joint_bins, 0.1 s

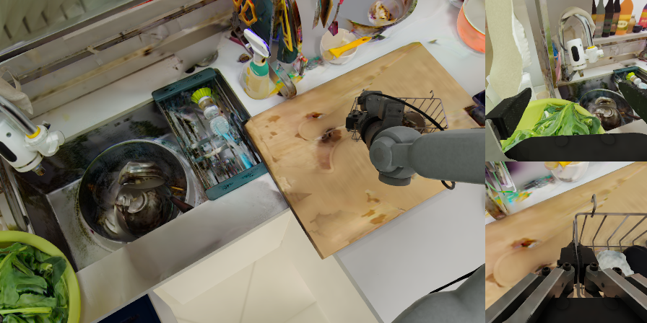R joints -79 -39 6 118 146 16 26, 464 -530 88, 59 -36 -72, -52 -85 0, 5. L joints 123 -36 -107 -140 -88 34 3, 416 322 319, 92 -27 -29, -28 -96 2, 100. Camera 143 -12 971, 36 -21 -91, -51 -86 0

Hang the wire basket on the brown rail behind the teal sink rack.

131 126 128 128 129 127 128 0 128 128 128 128 128 128 128 255
